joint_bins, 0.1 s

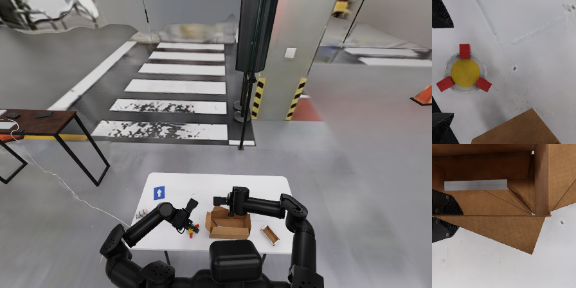R joints -83 -23 94 -100 -30 73 45, 447 -42 143, 4 7 -100, 100 1 4, 4. L joints -45 58 -53 -110 120 70 57, 366 215 123, 18 -10 -98, -46 -89 1, 108. Camera -52 58 1299, 70 1 -71, 3 -100 2

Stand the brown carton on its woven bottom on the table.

130 132 130 135 130 127 127 0 128 128 128 128 128 128 128 254
